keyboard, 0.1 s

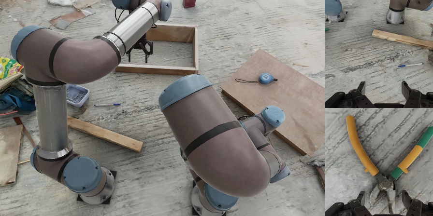R 404 903 346, 0 100 0, -85 0 52, 76. L -101 709 706, -3 87 -50, -100 0 6, 76. Camera 920, 2 85 53, 100 -3 0

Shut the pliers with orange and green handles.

R> x41
